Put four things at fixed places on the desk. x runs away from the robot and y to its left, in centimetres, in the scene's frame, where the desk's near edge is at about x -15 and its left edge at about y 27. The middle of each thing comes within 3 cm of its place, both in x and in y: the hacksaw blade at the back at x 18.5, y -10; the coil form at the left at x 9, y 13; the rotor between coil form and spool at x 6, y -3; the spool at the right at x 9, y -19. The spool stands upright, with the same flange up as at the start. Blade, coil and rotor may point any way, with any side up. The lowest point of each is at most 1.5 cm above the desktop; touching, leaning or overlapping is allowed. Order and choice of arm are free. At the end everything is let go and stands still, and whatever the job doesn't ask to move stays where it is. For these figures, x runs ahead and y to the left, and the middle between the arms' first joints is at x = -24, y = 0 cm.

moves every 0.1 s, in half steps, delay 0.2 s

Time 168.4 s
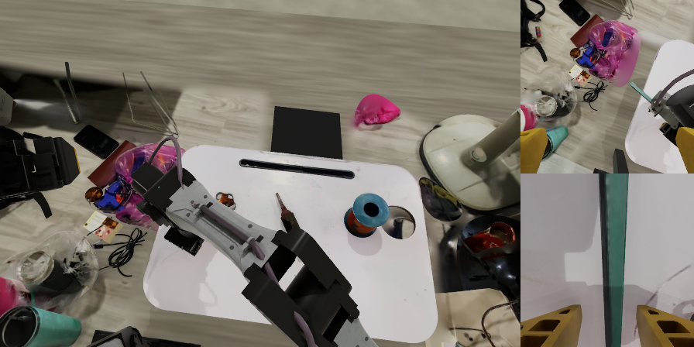C564 R467673296500600497549502587034 L420598299491588547598499522094

R502510500498500498489
R500510498498500498489
R500510498498500498489
R502510500
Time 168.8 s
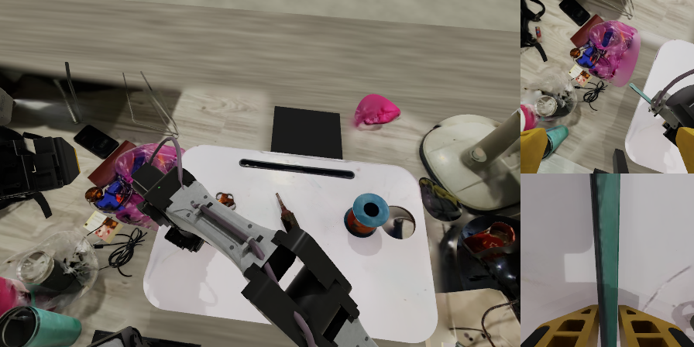C564 R467673296500600498549502587012 L420598299491588547598499522094

R502510500
R500510500
R500510498
R502508498
R502508498
R502488500
R502466500
R515420507
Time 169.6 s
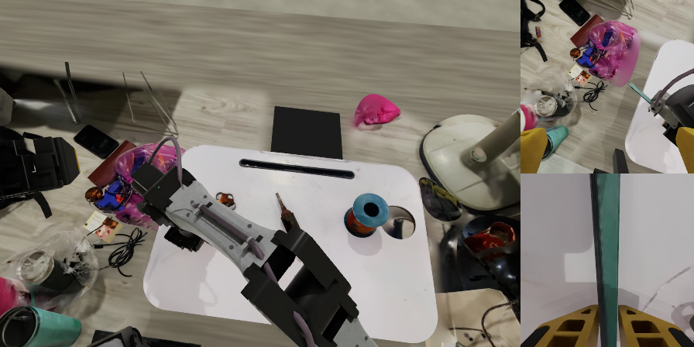C564 R467673296500600498549502587012 L420598299491588547598499522094

R525376516502498504490
R545350543509494509490
R569338563513492515490
R598342575513490517490
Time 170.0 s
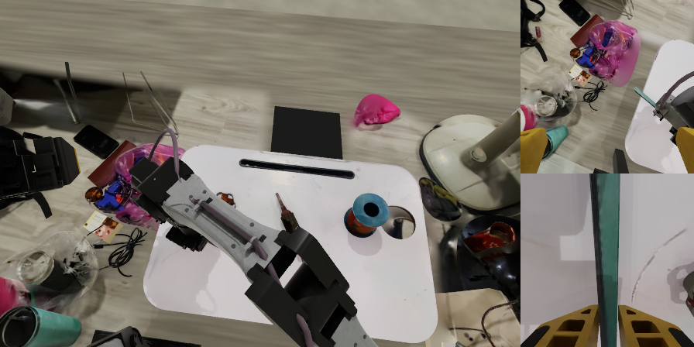C564 R471666294507599492548504588012 L420598299491588547598499522094

R612348580515486517490
R624374579515482517490
R632396577515478515490
R641424570513476511490
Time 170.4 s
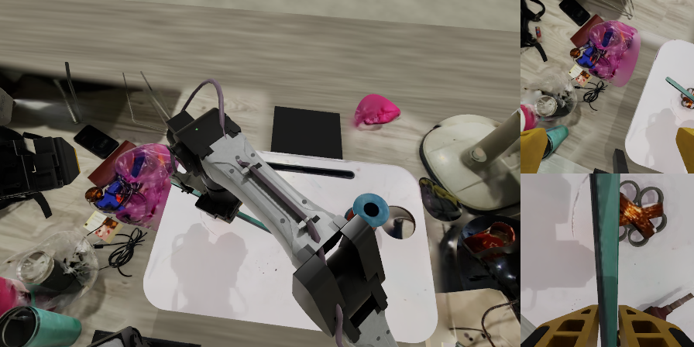C564 R488650306506599491546505589012 L420598299491588547598499522094

R647446561509474507490
R645476558508474505490
R640496556508474503490
R626526551508476503490
